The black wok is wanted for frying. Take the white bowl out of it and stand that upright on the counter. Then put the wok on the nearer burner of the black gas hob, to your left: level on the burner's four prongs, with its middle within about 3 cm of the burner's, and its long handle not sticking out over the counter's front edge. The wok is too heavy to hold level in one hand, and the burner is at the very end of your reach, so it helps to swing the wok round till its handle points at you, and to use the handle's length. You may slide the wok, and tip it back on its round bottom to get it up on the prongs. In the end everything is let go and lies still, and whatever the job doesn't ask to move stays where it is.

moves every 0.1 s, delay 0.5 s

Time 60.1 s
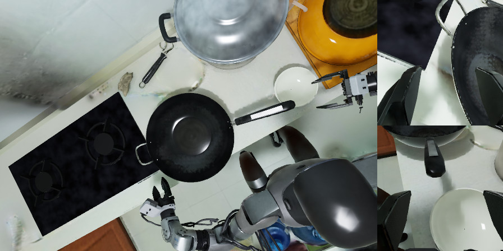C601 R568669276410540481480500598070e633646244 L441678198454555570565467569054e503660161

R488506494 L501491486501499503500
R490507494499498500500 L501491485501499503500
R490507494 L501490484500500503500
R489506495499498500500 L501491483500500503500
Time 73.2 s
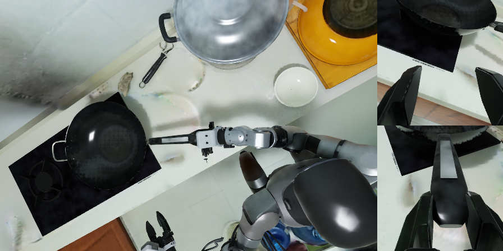C601 R472669240410543489489502599024e554662244 L441661174440542568568481571054e511651153

R471487484502501509490
R473488486502501508490
R476488487502500508490
R480487486502499508490
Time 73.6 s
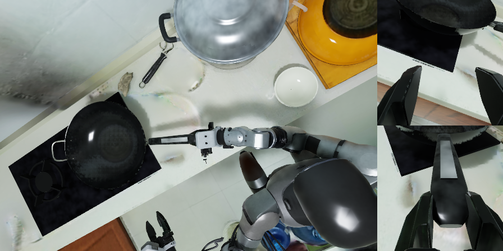C601 R471669240410543490490502600024e553662243 L441661174440542568568481571054e511651153

R487489490501499506490
R489489491502499506490
R489489490502499506490
R489489489502499506490
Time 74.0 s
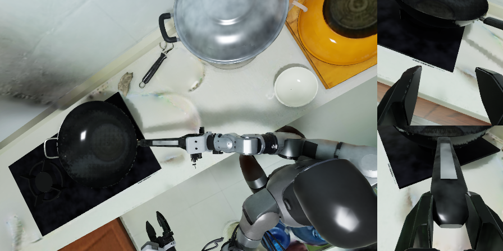C601 R463668236408539494494501600024e549658239 L441661174440542568568481571054e511651153

R489488489502499506490
R490488490502499505490
R490489489501498505490
R491490490501498505490
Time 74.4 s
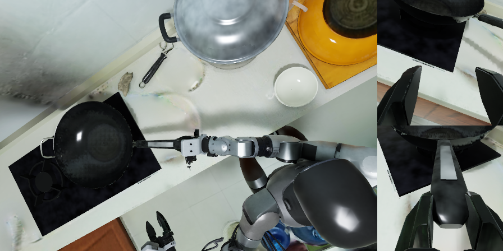C601 R459668235407537495495501600024e547654237 L441661174440542568568481571054e511651153

R493491492501498505490
R496491493501499504490
R497491493501498504490
R497491493502498504490
